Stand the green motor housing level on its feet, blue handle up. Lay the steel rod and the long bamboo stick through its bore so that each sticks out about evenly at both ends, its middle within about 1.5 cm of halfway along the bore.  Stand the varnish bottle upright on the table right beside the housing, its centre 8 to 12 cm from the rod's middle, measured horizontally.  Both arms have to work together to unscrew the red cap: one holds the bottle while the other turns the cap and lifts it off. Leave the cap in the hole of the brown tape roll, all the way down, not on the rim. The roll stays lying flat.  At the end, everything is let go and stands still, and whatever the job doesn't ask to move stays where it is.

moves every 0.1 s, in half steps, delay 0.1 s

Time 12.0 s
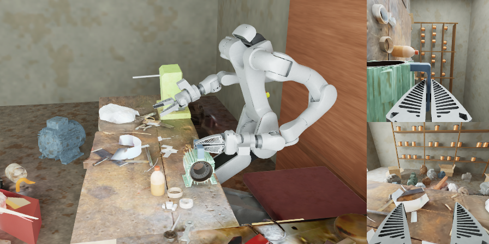C520 R465670758412537471467498595119e625626791 L512667641401500487500400499008e664624684

L503496499
L503496499
L501496498
L501496498
L501496498
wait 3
L500496500499500502531
L500496500499500502531
L500502500498500499522
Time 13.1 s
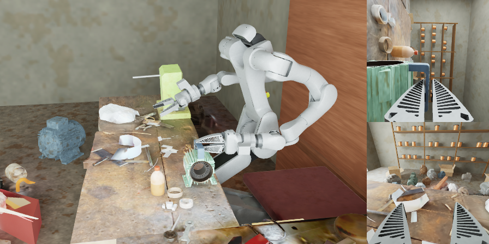C520 R465670758412537471467498595119e625626791 L513666641401499487501400499025e664624684

L501512503
L501512503
L501510503
L500506500
L510506501
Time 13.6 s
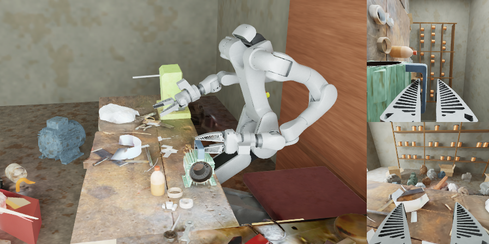C520 R465670758412537471467498595119e625626791 L513666641401499487501400500037e665623684

L520502503
L540504506
L554504510
L558500510487506495500
L557494507473512493500
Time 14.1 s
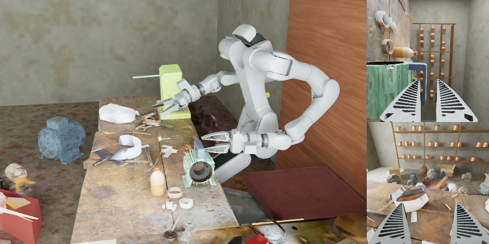C520 R465670758412537471467498595119e624627793 L522665641401499488501400505037e667617683

R497504490503492499460 L535482504452524492500
R496510482505484498460e477530536 L511472500436532490500
R490516463508466494460e444564563 L499464497429532490500
R487524447512452491460 L499462497429532490500
R481526440513448492460 L499464497431534491500
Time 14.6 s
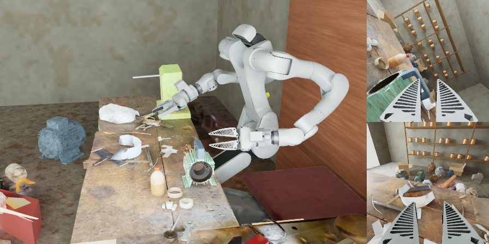C520 R464674752422543455448495585042e613636802 L527659639401509511499418557037e671607673

R479524438513446492482 L498466499432534489500
R477522439515444493500 L494472500430534488500
R476522441515444495500 L487476500429534490500
R475522445515446495500 L473486499431534491500
R474524448515446495500 L463494498431534491500
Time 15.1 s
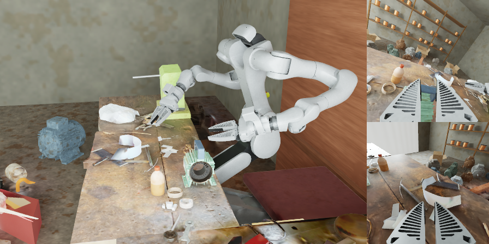C520 R461682737455555430413493549024e576650822 L525653636409532526515468593037e670598659

R474528446517446493500 L456496497429534490500
R472528448517446495500 L453496496429536490500
R469528451514448496500 L452500498430536488500
R463530455513450498500 L453502496430534488500
R457526459513454498500 L454502499430534488500
